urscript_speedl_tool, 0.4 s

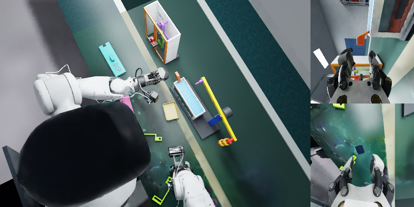R 113 1106 -41, -3 97 25, 99 0 13, 50. L 54 1096 412, 96 1 29, 0 100 -6, 44. Camera 1213, 0 97 23, 100 0 0

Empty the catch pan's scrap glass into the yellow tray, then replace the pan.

speedl(in_tool([0.000, 0.000, 0.000, 0.00, 0.00, 0.00]), a=5) # right
rq_move(151) # right
speedl(in_tool([0.018, -0.003, 0.021, 0.04, 0.06, 0.13]), a=5) # left
rq_move(162) # left
